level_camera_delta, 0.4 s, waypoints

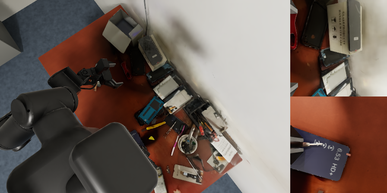R -42 1022 -136, -21 96 18, 64 0 77, 12. L -132 909 271, 75 61 26, 37 -6 -93, 107. Camera 1048, 0 99 16, 100 0 0

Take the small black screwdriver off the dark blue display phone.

R516480502500500500488
